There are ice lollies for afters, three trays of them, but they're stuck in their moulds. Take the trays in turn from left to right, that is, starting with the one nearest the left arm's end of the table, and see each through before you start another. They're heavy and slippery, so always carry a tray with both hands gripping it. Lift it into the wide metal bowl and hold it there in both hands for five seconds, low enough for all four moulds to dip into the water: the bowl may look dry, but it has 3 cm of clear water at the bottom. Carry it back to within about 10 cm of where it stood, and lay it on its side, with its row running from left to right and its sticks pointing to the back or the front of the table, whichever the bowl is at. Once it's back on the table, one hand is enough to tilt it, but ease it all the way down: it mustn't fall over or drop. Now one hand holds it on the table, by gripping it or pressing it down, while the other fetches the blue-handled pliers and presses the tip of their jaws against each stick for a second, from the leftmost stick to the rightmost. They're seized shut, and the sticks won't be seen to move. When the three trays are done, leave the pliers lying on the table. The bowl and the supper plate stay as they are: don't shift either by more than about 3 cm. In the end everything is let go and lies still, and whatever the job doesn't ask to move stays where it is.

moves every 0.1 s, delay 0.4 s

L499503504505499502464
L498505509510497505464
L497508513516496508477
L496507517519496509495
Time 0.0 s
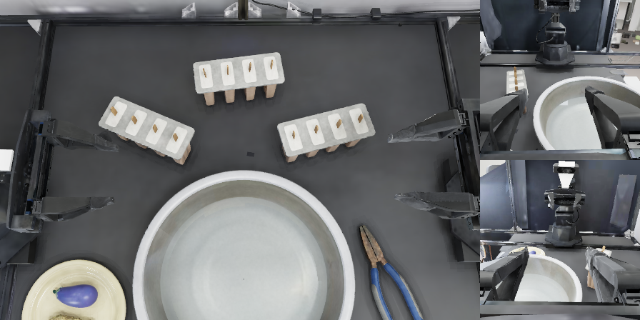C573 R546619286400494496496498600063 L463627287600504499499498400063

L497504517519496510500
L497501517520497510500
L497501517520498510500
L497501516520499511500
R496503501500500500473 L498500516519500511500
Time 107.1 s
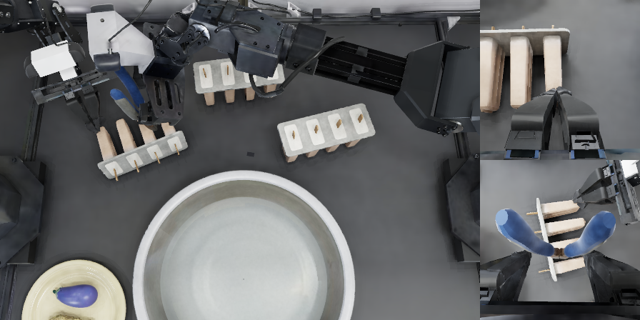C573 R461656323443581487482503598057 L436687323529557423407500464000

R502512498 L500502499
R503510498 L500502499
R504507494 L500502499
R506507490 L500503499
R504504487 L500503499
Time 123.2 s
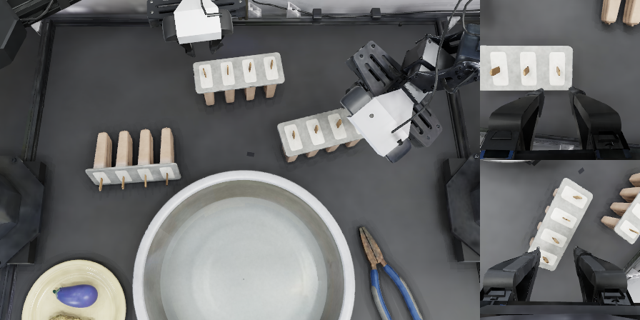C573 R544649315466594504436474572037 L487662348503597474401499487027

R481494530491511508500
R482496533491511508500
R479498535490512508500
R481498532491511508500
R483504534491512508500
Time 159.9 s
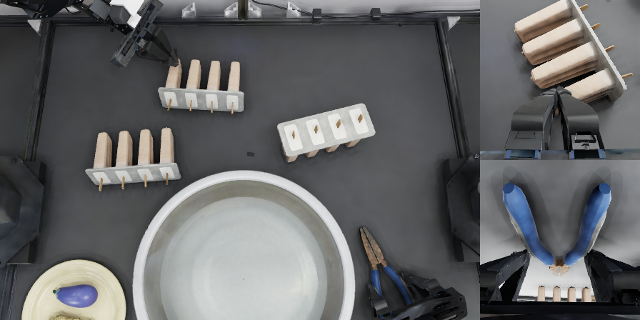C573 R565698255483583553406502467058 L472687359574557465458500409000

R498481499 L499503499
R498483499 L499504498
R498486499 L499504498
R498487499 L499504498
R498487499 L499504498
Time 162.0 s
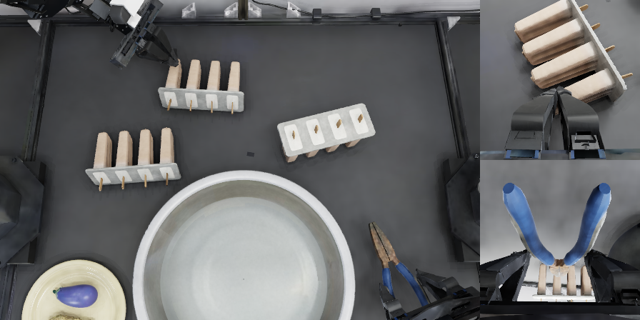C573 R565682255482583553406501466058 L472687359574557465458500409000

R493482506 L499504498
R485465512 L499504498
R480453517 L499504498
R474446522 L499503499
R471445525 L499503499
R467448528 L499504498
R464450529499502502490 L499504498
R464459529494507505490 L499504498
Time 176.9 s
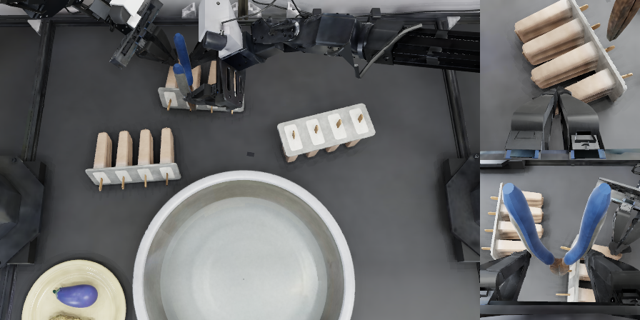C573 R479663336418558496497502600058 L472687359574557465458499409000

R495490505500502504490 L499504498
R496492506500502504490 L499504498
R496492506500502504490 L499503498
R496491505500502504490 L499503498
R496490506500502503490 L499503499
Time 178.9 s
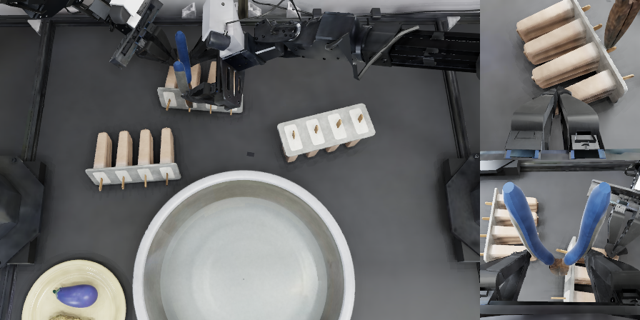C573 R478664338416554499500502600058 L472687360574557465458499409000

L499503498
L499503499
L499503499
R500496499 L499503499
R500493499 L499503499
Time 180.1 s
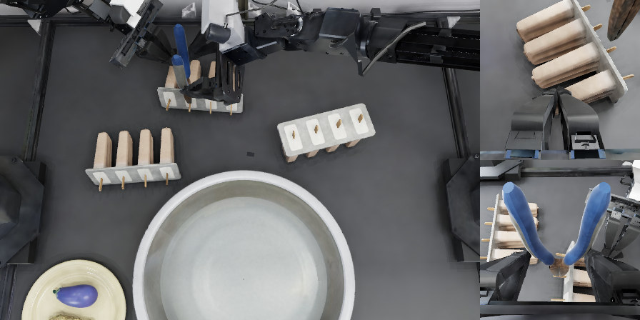C573 R478660338416554499500502600058 L472687360574557465458499409000

R499511498 L499503499
R499515497 L498503499
R500517497 L498504499
R501520497498500497490 L499503499
R501524496498500496490 L499503499
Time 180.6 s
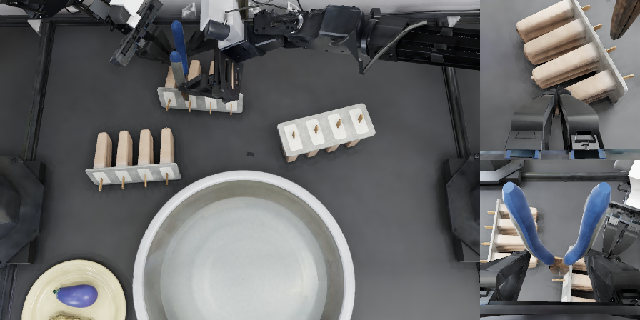C573 R477658339415552500500501600058 L472687360574557465458499409000

R502523496498500496490 L499503499
R501521496498500497490 L499504498
R502520495498499497490 L499503499
R502520495498499496490 L499503499
R502519495498499496490 L499503499
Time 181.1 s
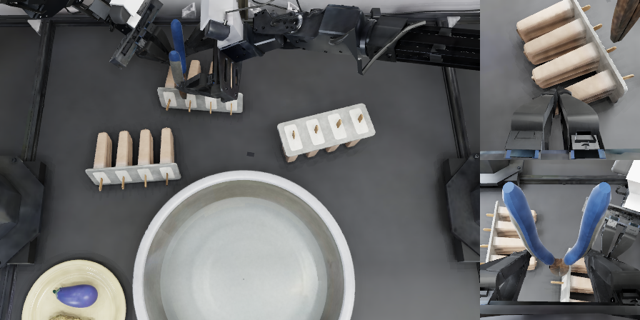C573 R477658339414551500500500600058 L472687360574557465458499409000

R502519496498500496490 L499503499
R502514497498500497490 L499503499
R500509497 L499503499
R500505497 L499503499
R500502499 L499503499
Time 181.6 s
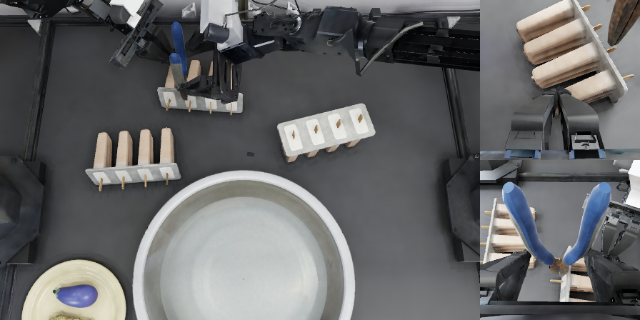C573 R477660339415552500500500600058 L472687360574557465458499409000

L499503499
L499503499
L499503499
R501501500 L499504498
R501502498 L499503499
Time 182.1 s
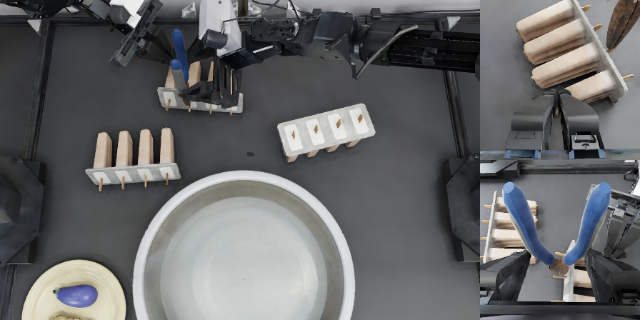C573 R477663338416554499500501600058 L472687360574557465458499409000

R501504498 L499503499
R500504499 L499503499
R501505499 L499503499
R502507498 L499503499
R502506498 L499503499
R502506498 L499503499
R502506498 L499503499
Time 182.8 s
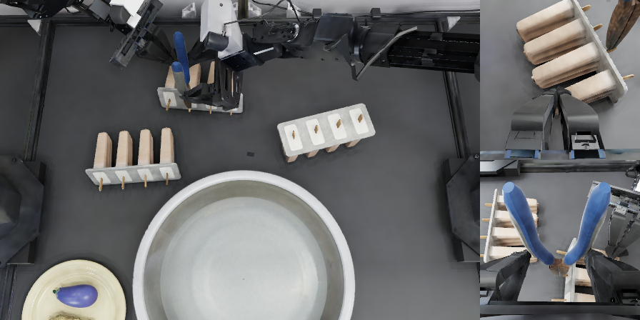C573 R477664338416554499500502600058 L472687360574557465458499409000

R502506498 L499503499
R502506498 L499503499
R502506498 L499503499
R502506498 L499503499
R502505498 L499504498
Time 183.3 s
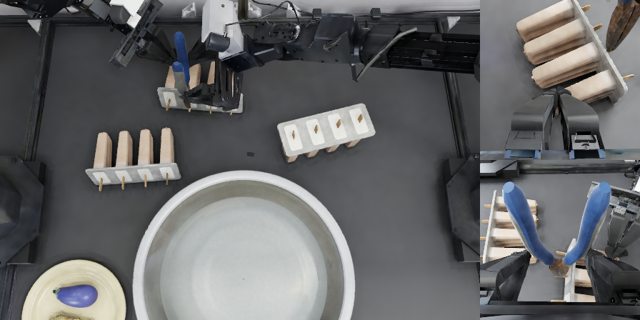C573 R477665338415553500501502600058 L472687360574557465458499409000

R502505498 L499503499
R501504498 L499503499
R501503499 L499503499
R501504499 L499503498
R501503499 L499504498
R501504499 L499503498
R501504499 L499503499
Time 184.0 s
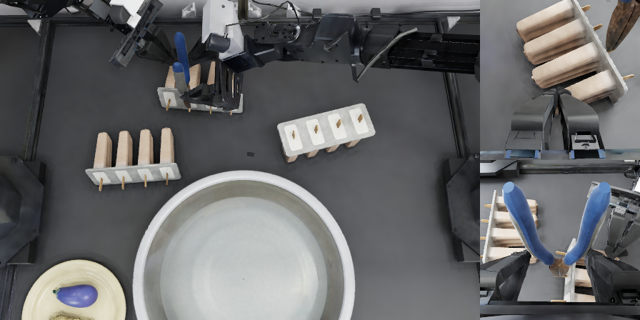C573 R477665338415553500501501600058 L472687360574557465458499409000

R501503499 L498503499
R501503499 L499503499
R501503499 L499503499
R501503499 L499503499
R497493501 L499503499
R494483502 L499503499
R495475501 L499503499
R496466501 L499503499
R501459501502500504490 L499503499
R506451502503500506490 L499503499
R511453503503501507490 L499504498
R516464504502501506490 L499503499
R517475506501502505490 L499503499
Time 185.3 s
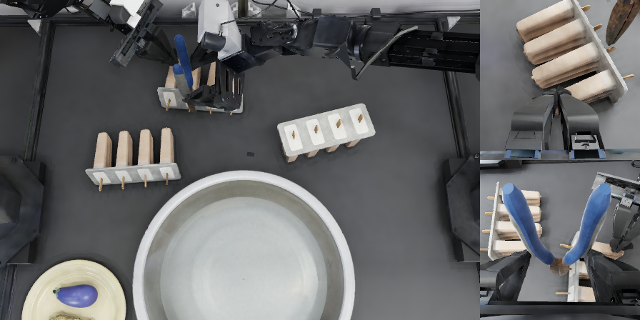C573 R479665337419558497499504600058 L472687360574557465458499409000

R516480507501502505490 L499503499
R511486508501503505490 L499503499
R507489508501503505490 L499504498
R502490508500503505490 L499503499
R500490509500503505490 L499503499
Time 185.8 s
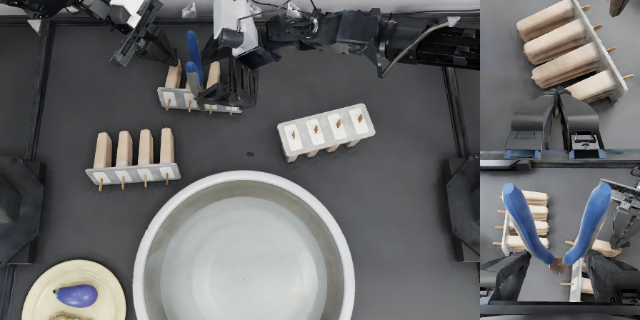C573 R485659334418557496497502600058 L472687360574557465458499409000

R498489508500503505490 L499503499
R498491509500503504490 L499503499
R497492509500503504490 L499503499
R497495509500502503490 L499503499
R498496509500502503490 L499504498
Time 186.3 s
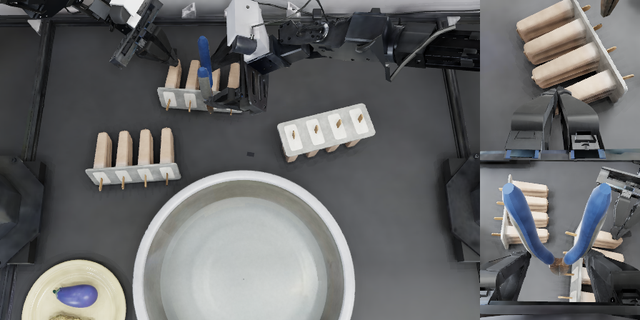C573 R488662334418557497497502600058 L472687360574557465458499409000

R498496509500502503490 L499504498
R498496509500503503490 L499503499
R497494509500503503490 L499503499
R497493508500503503490 L499503499
R498492508500502502490 L499503499
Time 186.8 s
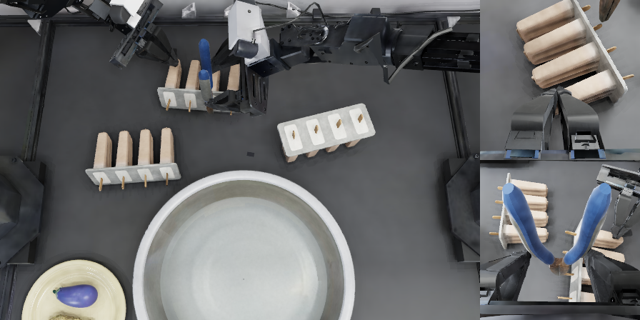C573 R488664334417556497497501600058 L472687360574557465458499409000

R498492507 L499503499
R498492507 L499504498
R498492507 L499503499
R498493507 L499503499
R498493507 L499503499
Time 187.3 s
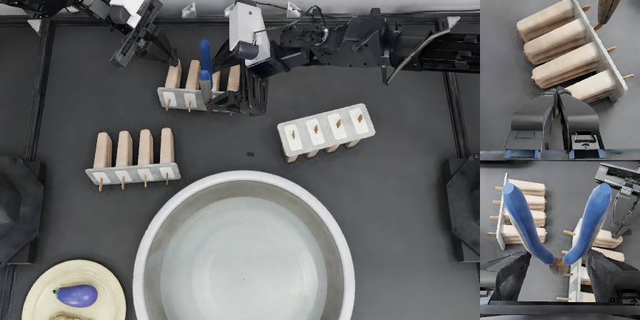C573 R488665335417555498498501600058 L472687360574557465458499409000

R498493505 L499503498
R497494502 L499503499
R497495500 L499503499
R498496499 L499503499
R499498499 L499503499
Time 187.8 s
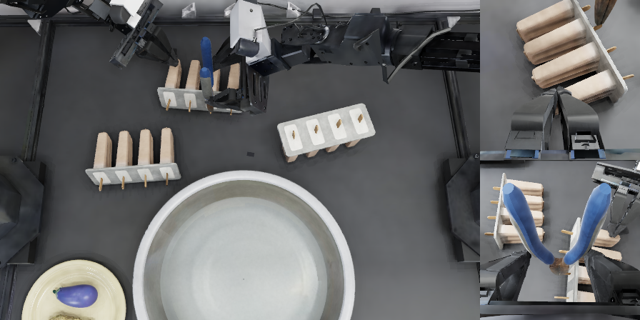C573 R488664336416555499499501600058 L472687360574557465458499409000

L499503499
L498503499
L499503499
L499503499
L499503499
L499503499
L499503499
L499503498
R500502501 L499503499
R500503500 L499503499
R501506500 L499503499
R501508500 L498504499
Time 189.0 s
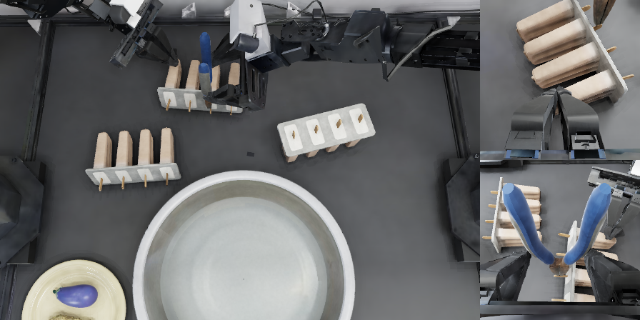C573 R487663337416554500500501600058 L472687360574557465458499409000

R503511499 L499503499
R505514498 L499503499
R505513497 L499503499
R505512498 L499503499
R505511498 L499504498
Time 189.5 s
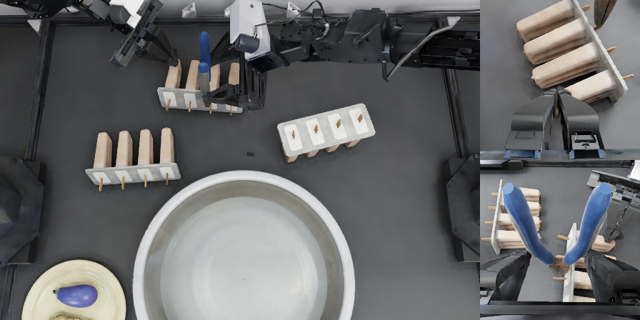C573 R487663337415553500500500600058 L472687360574557465458499409000

R504511498 L499503499
R504510498 L499503499
R504510498 L499503499
R503507499 L499503499
R503506499 L499503499
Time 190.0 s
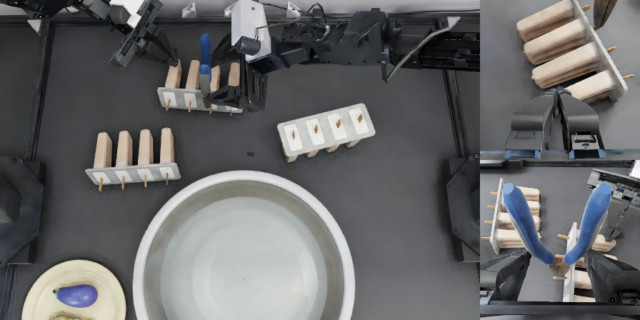C573 R487664337415552500500500600058 L472687360574557465458499409000

R503506499 L498504499
R502505499 L499504498
R502505499 L499503499
R501504500 L499503499
R501504499 L499503499
R501504499 L499503499
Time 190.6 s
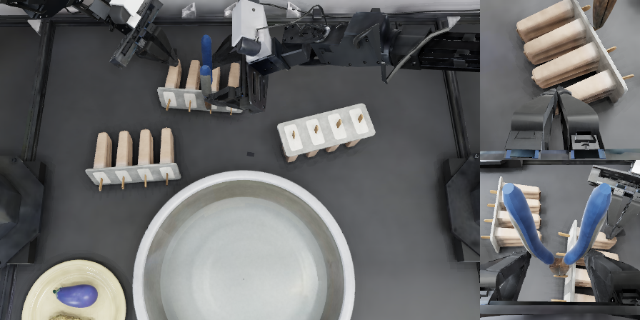C573 R487665337415553500500501600058 L472687360574557465458499409000

R501503500 L499503499
R501503500 L499503498
R501504500 L499503499
R501504500 L499503499
R501504499 L499504498
R501503499 L499504498
R501504499 L499503499
R501504499 L498503499
R501504500 L499503499
R501503499 L499503499
R501503500 L499503499
R501504499 L499503499
R501503499 L499503499
R497493500 L499503499
R494484502 L499504498
R495475502 L499503499
R497466501 L499503499
R503460500502499503490 L499503499
R506454501502500505490 L499504498
R511457502502500506490 L499503499
R515467502502501506490 L499503499
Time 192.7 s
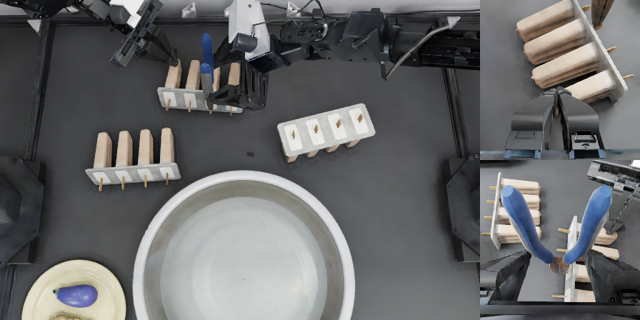C573 R488665337418557499501503600058 L472687360574557465458499409000

R516478503502501505490 L499504498
R514483502501501505490 L499503499
R510489502501501505490 L499503499
R506492502501501505490 L499503499
R501493502500502505490 L499503499
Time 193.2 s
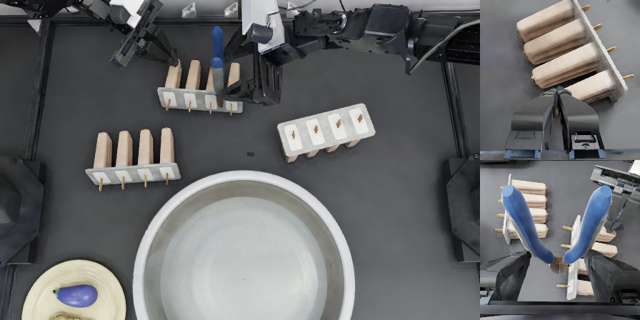C573 R494658335418557498499502600058 L472687360574557465458499409000

R497493503500502504490 L499503499
R496492504500502504490 L499503499
R496494503500501504490 L499503499
R496497502500501503490 L499503499
R496498503 L499503499
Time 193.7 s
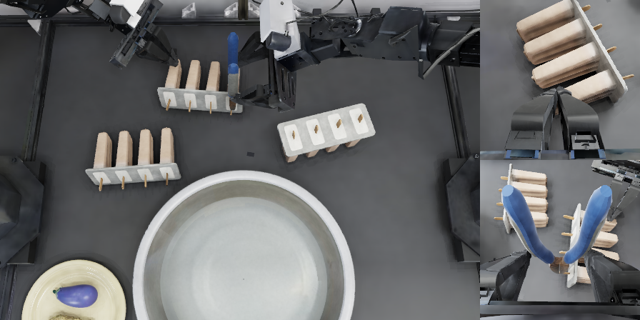C573 R498661335417556498498502600058 L472687360574557465458499409000

R496497504 L499503499
R496497503 L499503499
R496497503500501503490 L499504498
R496496503 L499503499
R496493503 L499503499
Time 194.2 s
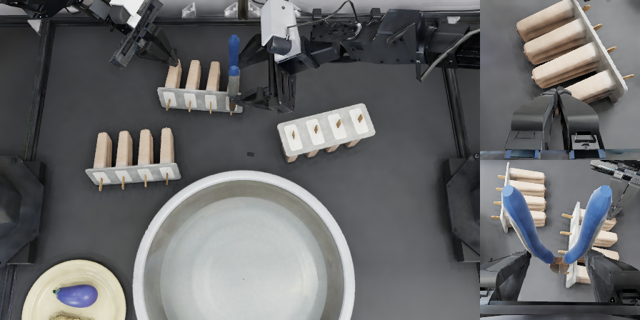C573 R498663335417556499499501600058 L472687360574557465458499409000

R495492503 L499503499
R496492503 L499503499
R496492502 L499503499
R496492502 L499504498
R496493503 L499503499
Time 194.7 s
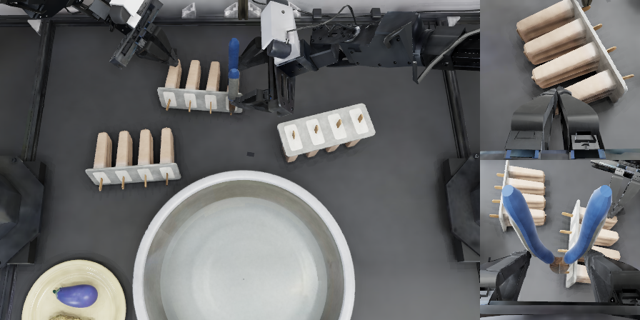C573 R498665335417555499499501600058 L472687360574557465458499409000

R497494502 L499503499
R497494502 L499503499
R497494502 L499503499
R498495501 L499503499
R499497501 L499503499
R499498500 L499503499
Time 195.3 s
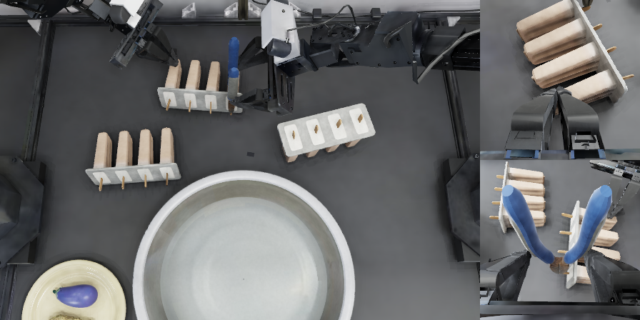C573 R498664335416555499500501600058 L472687360574557465458499409000

L499503499
L499503499
L499503499
R501495501 L499503498
R500491500 L499503499
R501487500 L499503499
R502482501 L499504498
R503485502 L499503499
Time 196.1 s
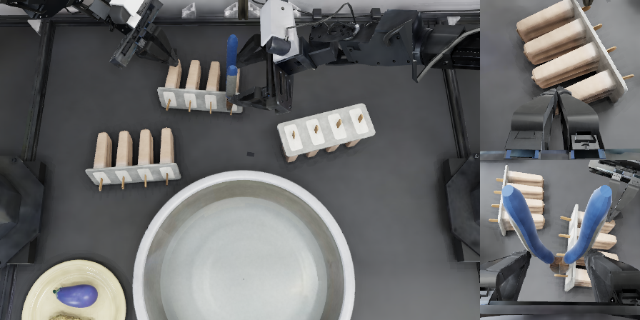C573 R497663336416554499500501600058 L472687360574557465458499409000

R503488502 L499503499
R502496501 L499503499
R501501501 L499503499
R501503500 L499503499
R502506500 L499503499
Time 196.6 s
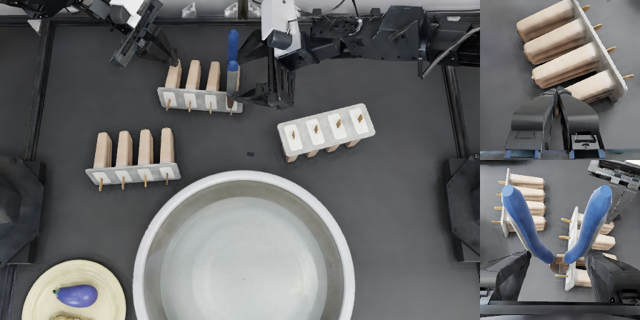C573 R498660336416554499499501600058 L472687360574557465458499409000

R503511499 L499503498
R504512499 L499503499
R504514499 L499503499
R504515499 L499503499
R504514499 L499503498
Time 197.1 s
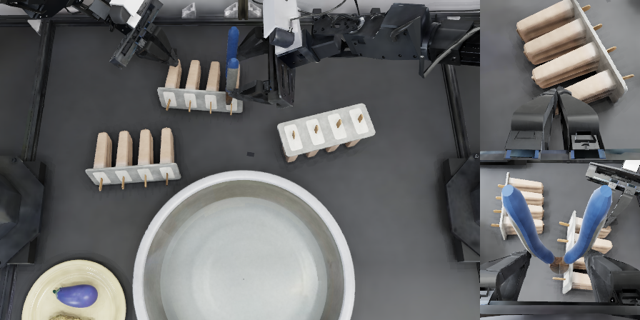C573 R498659337415552499499500600058 L472687360574557465458499409000

R504512499498501498490 L499503499
R504510499 L499503499
R504510499 L499503498
R504510498 L499504498
R504510498 L499503499
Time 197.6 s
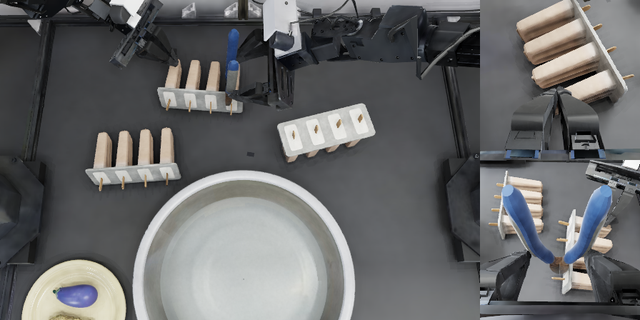C573 R497661337415552500499500600058 L472687360574557465458499409000

R503507499 L499503499
R502504499 L499504498
R501502500 L499503499
L499503499
L499503499
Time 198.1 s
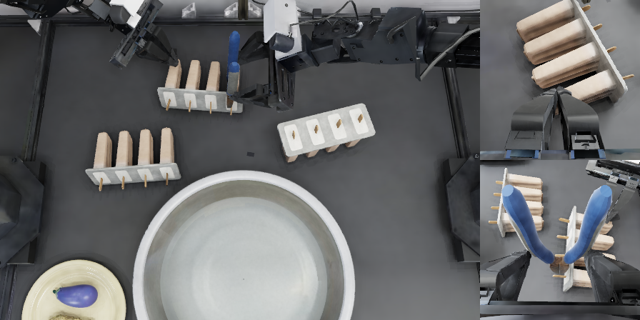C573 R498662336415553500500501600058 L472687360574557465458499409000

L499503499
L499503499
R501502500 L499503499
R502504499 L499503499
R501506500 L499503499
R500505500 L498503499
R501506499 L499503499
R503506499 L499503499
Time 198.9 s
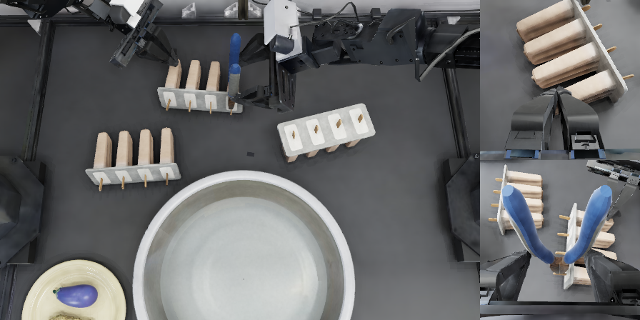C573 R499663336415553499500501600058 L472687360574557465458499409000

R503507498 L499503499
R503507498 L499503499
R502505497 L499503499
R502506497 L499503499
R502506498 L499503499
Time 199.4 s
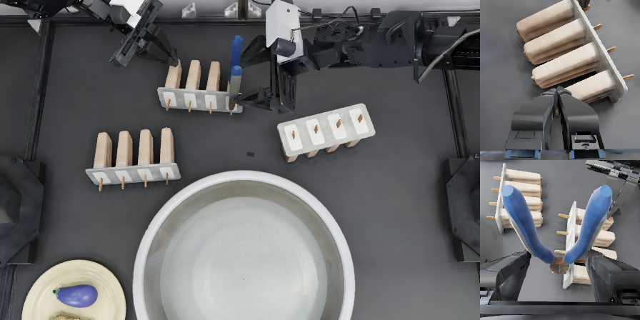C573 R499665337415553500500501600058 L472687360574557465458499409000

R502505498 L499503499
R502505498 L499503499
R502505498 L499503499
R501504499 L499503499
R502504499 L499503498
R501504499 L499504498
R502504499 L499503499
R501503499 L498503499
R501503499 L499504498
R501503499 L499503499
R501503499 L499503499
R501503499 L499504498
R501503499 L499503499
R501503499 L499503499
R497496501 L499503499
R493488502 L499503499
R493480501 L499503499
R494471501 L499504498
R496457497502499502490 L499503499
R497441495503499504490 L499503499
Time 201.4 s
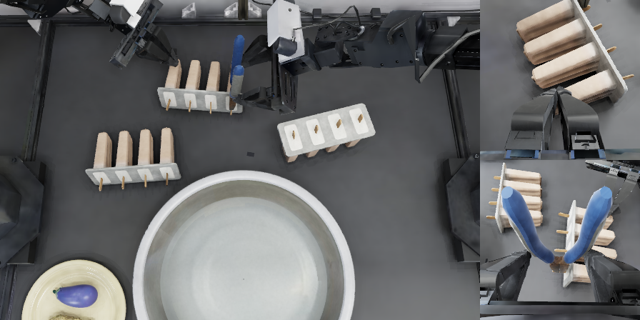C573 R499665337415553500501502600058 L472687360574557465458499409000

R496433493504498506490 L499503499
R499433490504498507490 L499504498
R503436486504499506490 L499503498
R505436484504499506490 L499503499
R502447489504499506490 L499503499
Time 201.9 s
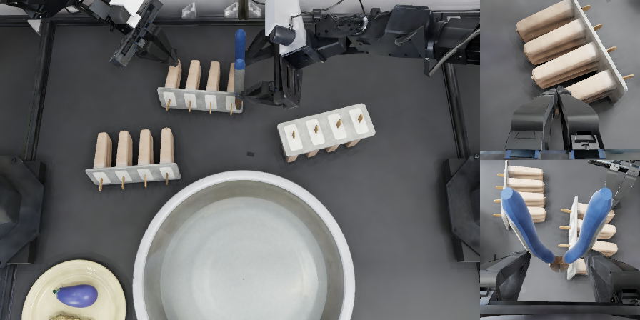C573 R501659336419558498501505600058 L472687360574557465458499409000

R505453484503499506490 L498503499
R511455480502500506490 L499503499
R516454473502500506490 L499503499
R511464479502499505490 L499503499
R513475478505497503490 L499503499
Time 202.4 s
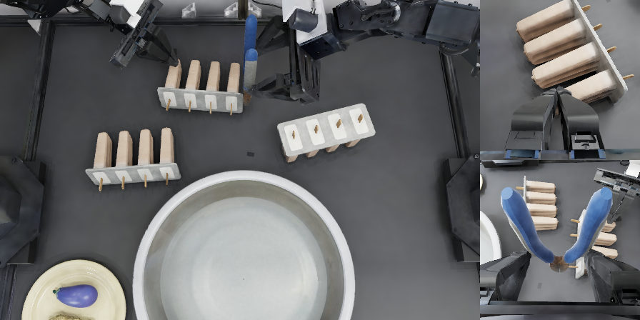C573 R505644330419558498500503600058 L472687360574557465458499409000

R518481474507495500490 L498504499
R518482473507494500490 L499503499
R519485470510491499490 L499503499
R521489469512488496490 L499503498
R513489478509491498490 L499503499
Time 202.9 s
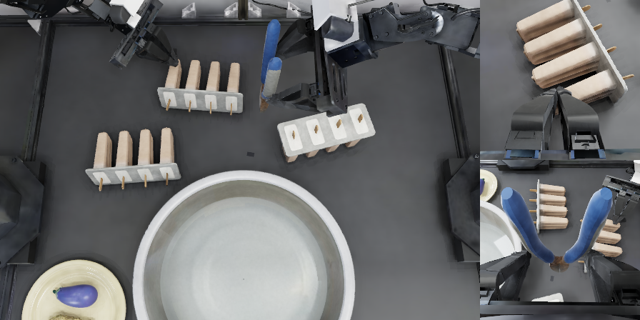C573 R512635321419558498498500600058 L472687360574557465458499409000

R513492478510491498490 L499503499
R516495477512490496490 L499503499
R520497471514487494490 L499503499
R520498469515485494490 L499503499
R519500471515485494490 L499499499
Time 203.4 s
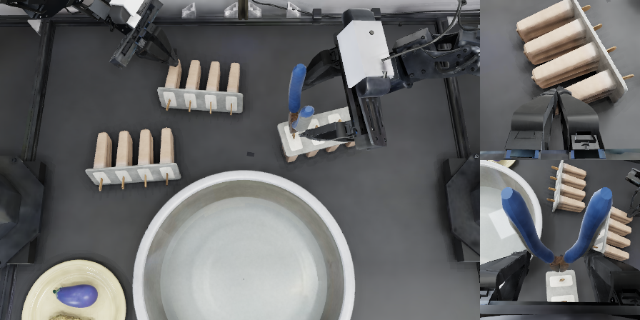C573 R522635309425566496483487598058 L472687360574557465458499409000

R519500472514486494490 L499494498
R518500473514486494490 L499484499
R517500473514486493490 L499474499
R517502473514486493490 L505464496502501499536
R517502473515485493490 L512455493502500498536
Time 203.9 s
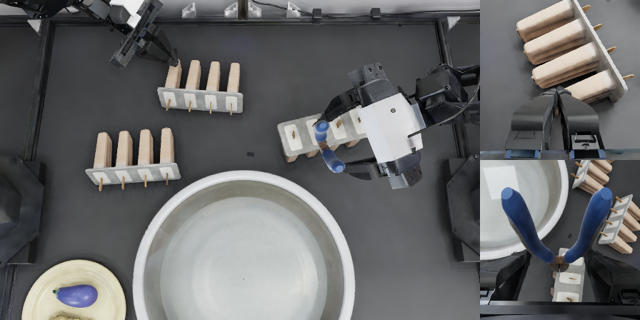C573 R531639298436576496461471588058 L471687359574557465458499409000

R516503474514485493490 L521459484502500497527
R516504474514486493490 L528465476502501497508
R516505475514486493490 L531473474502501499500
R515507475514485493490 L531476475502500501500
R514509476514485493490 L527479478502499505500
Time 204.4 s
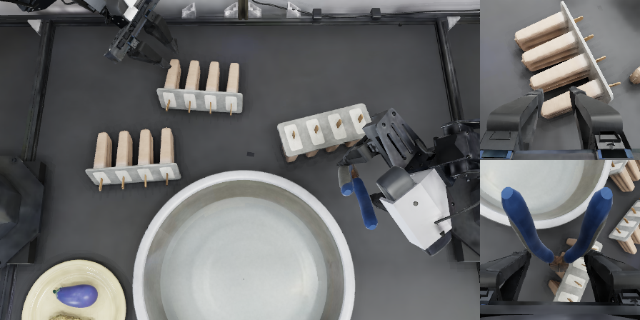C573 R541644287449586502438462569058 L472680357572559464458497410032

R514512476514486492490 L524480480503498509500
R514514476514486492490 L522480482504497510500
R514516476514486492490 L523479486505497509500
R513518478514486492490 L523478488506496508500
R512519479514486491490 L523477489506494507500
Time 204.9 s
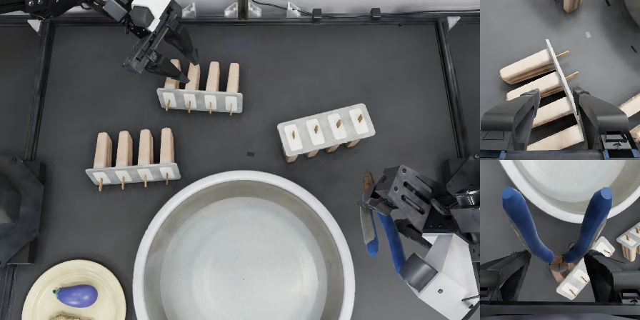C573 R549649277461591511420460544058 L482674346568564464458493410036

R511522480514486491490 L523477489507493506500
R510524481514486491490 L523476488507493505500
R509526483514486492490 L523477489507493503500
R508529484514486492490 L523476489507492502500
R507531485514485491490 L523477489507491501500
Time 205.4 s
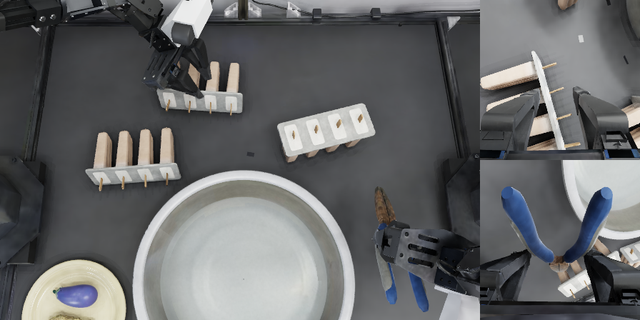C573 R557659268471593525407467517058 L488673339555578470466488407036

R507532485514485491490 L523475489507491500500
R507534485514485491490 L523475489508491499500
R508536484514485491490 L523474489507490498500
R504523488509490494490 L519476493506494496500
R502522490507491495490 L519475493506494495500
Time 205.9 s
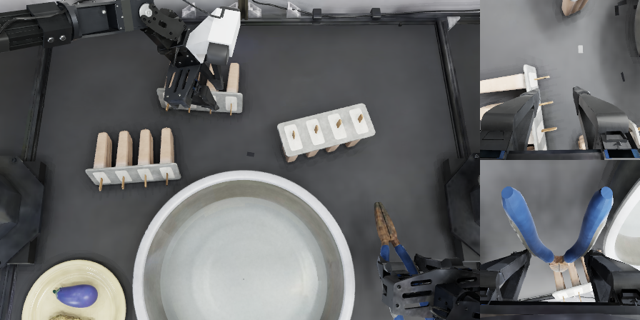C573 R561673262479589540402481490058 L494672333548586482480490402036

R500525491508491495490 L520475492505492494500
R499525491506492497490 L523474488505490494500
R498520490502494499490 L525473485505491493500
R497513491 L525473486505491492500
R497509493 L525473486505491491500
